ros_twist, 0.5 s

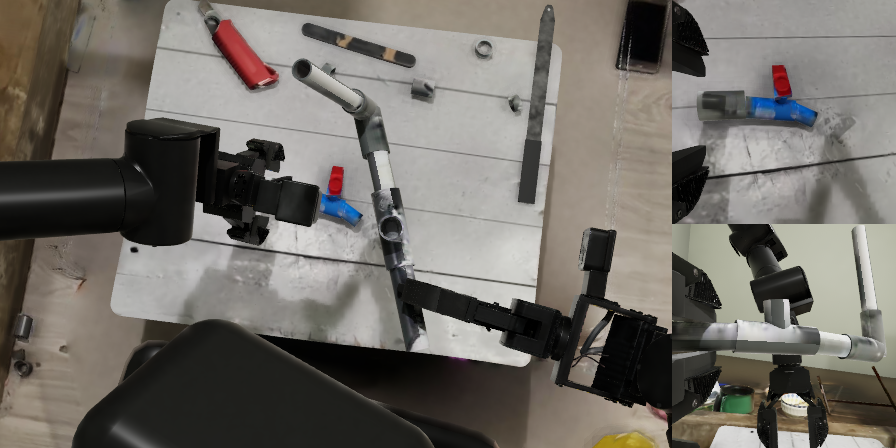R 262 -70 308, 5 100 -6, 12 -7 -99, 26. L 365 135 82, 19 -23 -96, -98 -5 -18, 62. Camera 148 -17 1330, 16 4 -99, 27 -96 0

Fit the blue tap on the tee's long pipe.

right_twist: {linear: {x: 0.000, y: 0.000, z: 0.000}, angular: {x: 0.00, y: 0.00, z: 0.00}}
right_gripper: {position: 0.000}
left_twist: {linear: {x: 0.009, y: 0.002, z: -0.028}, angular: {x: -0.01, y: 0.16, z: 0.08}}
left_gripper: {position: 0.062}
